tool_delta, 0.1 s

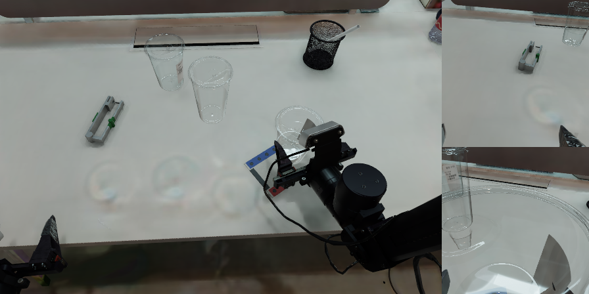R 149 518 344, -37 16 91, 93 0 38, 71. L -315 482 156, -7 24 97, 100 -5 9, 88. Camera 604, 0 84 54, 100 0 0

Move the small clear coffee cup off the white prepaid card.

R500539502490500502495
